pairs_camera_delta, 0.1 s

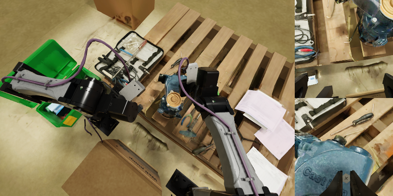R 174 -77 608, -14 -42 90, 98 -19 6, 8. L -60 5 534, 40 -12 91, 68 70 -21, 89. Camera 768, 0 -32 -95

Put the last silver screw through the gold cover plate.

R: position x=+0 y=-2 z=-5 grip=-8 | L: position x=+0 y=+0 z=+0 rotation rx=-0.1 ry=+0.0 rz=+0.0 grip=+1
